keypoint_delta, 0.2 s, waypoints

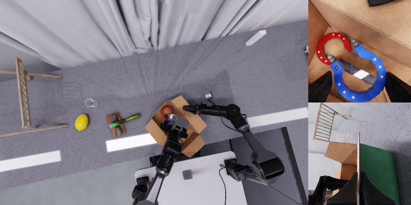R 165 752 32, -96 26 10, 28 93 25, 3. L 108 778 -57, 16 91 37, 92 0 -40, 76. Camera 867, 0 100 8, 100 0 0

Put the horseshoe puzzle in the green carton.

R498507498500502492497494490 L513524492489506478514507483
